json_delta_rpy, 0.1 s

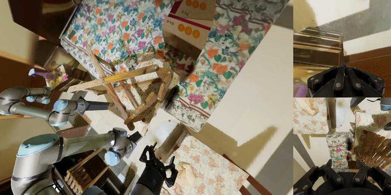R 372 -584 1004, 47 2 -88, 2 100 3, 87. L -246 1104 470, 17 54 -83, -95 31 1, 0. Camera 555 -513 1458, -6 28 -96, 54 -80 -27

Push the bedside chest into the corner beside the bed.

{"left": {"position": {"x": 1.1, "y": 7.3, "z": 0.9}, "rotation": {"roll": 0.0, "pitch": -0.1, "yaw": -0.5}}}
